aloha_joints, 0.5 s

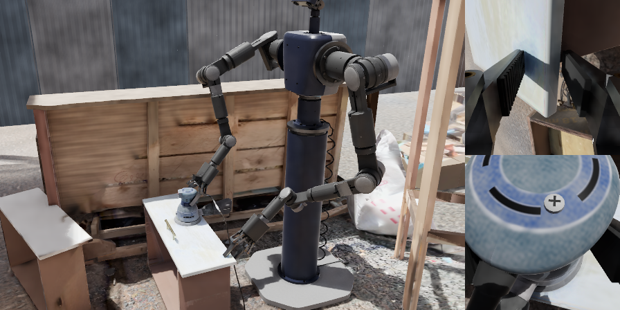R joints -25 98 103 72 3 -51 -26, 540 -99 476, 68 16 -72, 28 -96 5, 60. L joints -78 -83 143 -75 63 51 -2, 462 237 374, 74 5 -67, -67 -4 -74, 34. Camera 966 1602 1333, -33 -88 -34, -94 35 0
[-1.356, -1.455, 2.495, -1.317, 1.091, 0.883, -0.042, 0.46, -0.439, 1.717, 1.805, 1.251, 0.059, -0.882, -0.454, 0.80]

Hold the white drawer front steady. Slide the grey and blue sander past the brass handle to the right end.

[-1.356, -1.455, 2.495, -1.317, 1.091, 0.883, -0.042, 0.43, -0.444, 1.613, 1.854, 1.299, 0.066, -0.951, -0.445, 0.71]
